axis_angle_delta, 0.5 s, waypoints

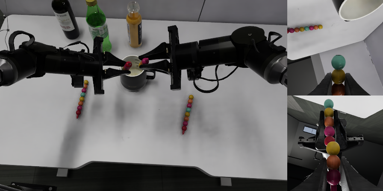R 317 17 257, 2 93 -37, -96 -9 -28, 15. L 337 76 193, 25 -84 -48, 94 11 31, 15. Camera 18 0 703, 43 3 -90, 7 -100 0

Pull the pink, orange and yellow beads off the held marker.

right position: -0.7 2.4 1.8; rotation: 0.39 -0.52 0.76 0.7; gripper: 0.0
left position: -0.1 0.2 -1.3; rotation: 0.02 0.14 -0.99 1.1; gripper: 0.0
